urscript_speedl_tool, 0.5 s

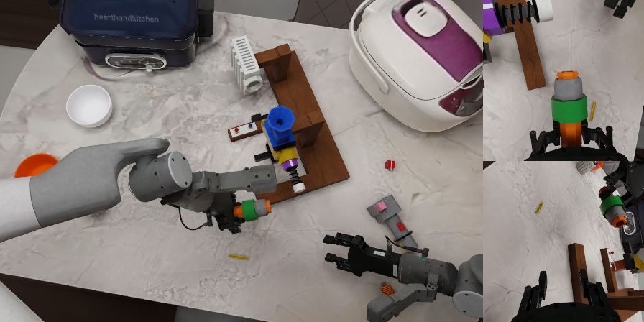R 192 833 74, -83 48 28, -19 -72 67, 43. L -9 800 146, 47 88 -5, 14 -13 -98, 26. Camera 949, 0 95 31, 100 0 0

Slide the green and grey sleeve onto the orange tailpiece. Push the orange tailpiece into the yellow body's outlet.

speedl(in_tool([-0.096, -0.049, -0.101, 0.58, -0.25, -1.08]), a=5) # right
rq_move(94) # right
speedl(in_tool([0.006, -0.134, -0.041, -0.06, 0.56, -1.03]), a=5) # left
rq_move(255) # left
